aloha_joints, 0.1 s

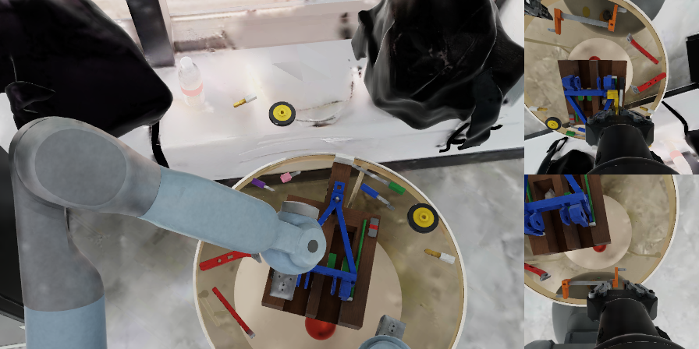R joints -149 -41 97 134 162 -2 74, 242 -132 120, -1 0 -100, -2 -100 0, 25. L joints -68 -71 106 -114 -6 4 49, 428 76 187, 26 5 -96, -16 99 1, 8. Camera 129 17 1232, 37 15 -92, 39 -92 0
[-1.183, -1.241, 1.856, -1.993, -0.106, 0.078, 0.856, 0.07, -2.593, -0.709, 1.697, 2.346, 2.830, -0.027, 1.299, 0.24]

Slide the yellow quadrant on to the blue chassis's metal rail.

[-1.180, -1.245, 1.852, -1.987, -0.110, 0.080, 0.856, 0.00, -2.593, -0.709, 1.697, 2.346, 2.830, -0.027, 1.299, 0.24]
